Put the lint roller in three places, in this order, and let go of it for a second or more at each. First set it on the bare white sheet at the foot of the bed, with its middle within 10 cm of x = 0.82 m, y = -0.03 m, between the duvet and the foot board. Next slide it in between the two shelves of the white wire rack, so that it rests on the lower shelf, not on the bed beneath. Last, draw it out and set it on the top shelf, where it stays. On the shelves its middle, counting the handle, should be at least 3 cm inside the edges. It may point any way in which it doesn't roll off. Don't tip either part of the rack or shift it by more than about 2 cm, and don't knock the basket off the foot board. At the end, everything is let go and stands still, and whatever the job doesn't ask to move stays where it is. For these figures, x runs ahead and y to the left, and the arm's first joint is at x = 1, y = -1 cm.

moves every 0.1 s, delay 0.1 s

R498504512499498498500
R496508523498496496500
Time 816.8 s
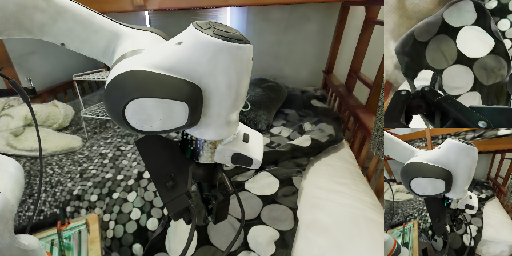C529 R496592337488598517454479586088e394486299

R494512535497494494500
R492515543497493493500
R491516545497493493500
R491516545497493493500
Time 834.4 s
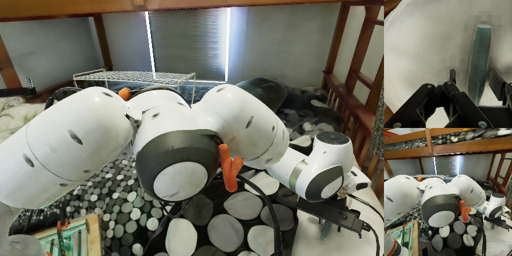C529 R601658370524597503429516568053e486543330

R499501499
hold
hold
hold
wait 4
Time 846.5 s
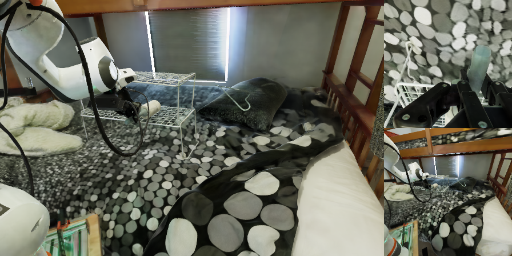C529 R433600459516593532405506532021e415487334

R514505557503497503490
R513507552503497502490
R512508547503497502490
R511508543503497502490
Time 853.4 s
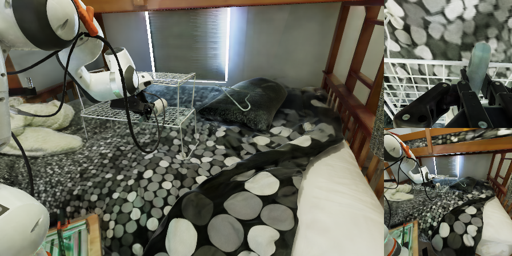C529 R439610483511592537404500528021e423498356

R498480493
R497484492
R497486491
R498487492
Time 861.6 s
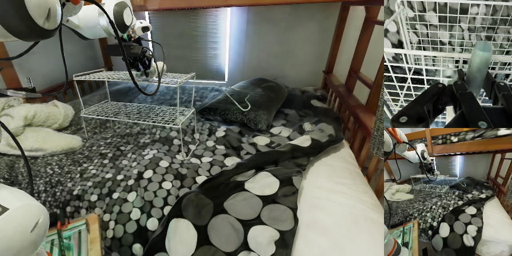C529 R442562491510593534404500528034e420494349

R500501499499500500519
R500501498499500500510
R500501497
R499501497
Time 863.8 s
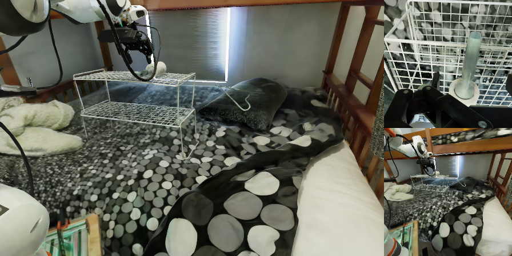C529 R442548486513593534404502529086e418491344

R495491494
R495497498500499503500
R495500499500499503500
R495500499500499503500
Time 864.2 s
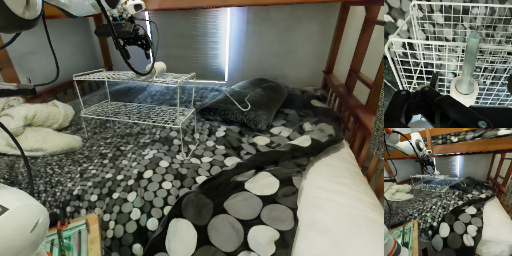C529 R441545484513593533405503530088e417490342

R495500500501499503500
R495499500501499503500
R496499500501499503500
R498499500
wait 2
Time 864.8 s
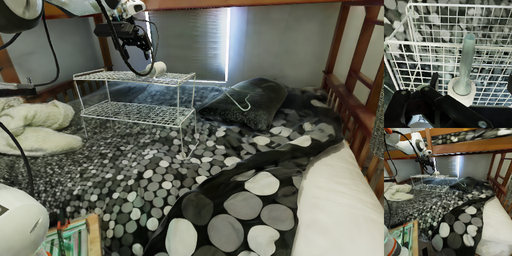C529 R440545484511594534404500530088e417490342

hold
hold
hold
hold
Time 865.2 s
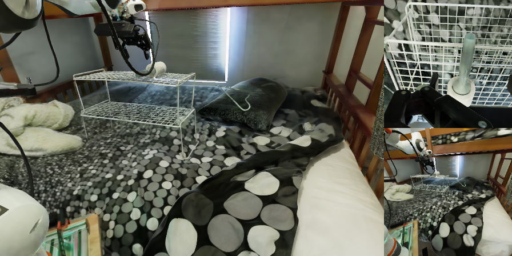C529 R440545484510594534404500529088e418490342

hold
hold
hold
hold
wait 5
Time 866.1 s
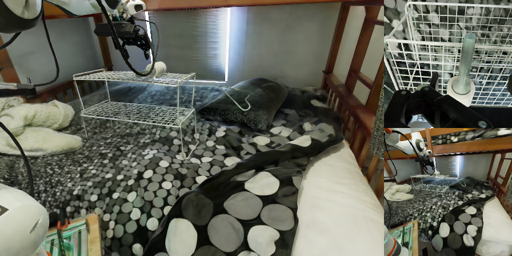C529 R440545484510593534404500529088e417490342

hold
hold
hold
hold
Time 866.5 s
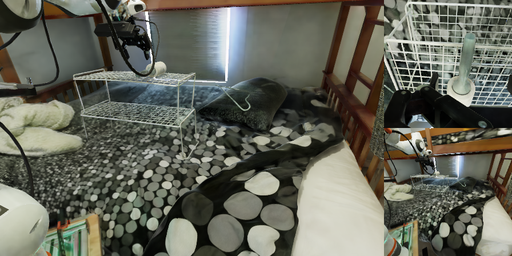C529 R440545484510593534404500529088e417490342

done
